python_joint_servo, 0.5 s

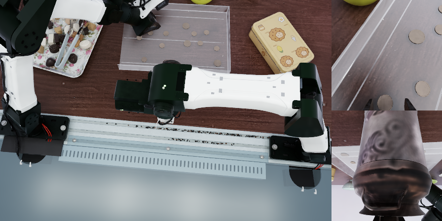R joints 88 123 114 -82 43 -90, 131 5 167, 68 -4 -74, 4 100 -2, 17. L joints -35 118 69 0 17 19, 385 78 24, 34 -59 -73, -86 -51 0, 35. Camera -166 5 817, 30 1 -95, 9 -100 2
right.servo_j([1.544, 2.140, 1.991, -1.440, 0.749, -1.566])
right.gripper.move(0.017)
left.servo_j([-0.606, 2.067, 1.196, -0.002, 0.299, 0.330])
left.gripper.move(0.035)

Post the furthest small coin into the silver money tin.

right.servo_j([1.553, 2.067, 1.945, -1.372, 0.797, -1.562])
right.gripper.move(0.012)
left.servo_j([-0.602, 2.074, 1.206, 0.017, 0.316, 0.329])
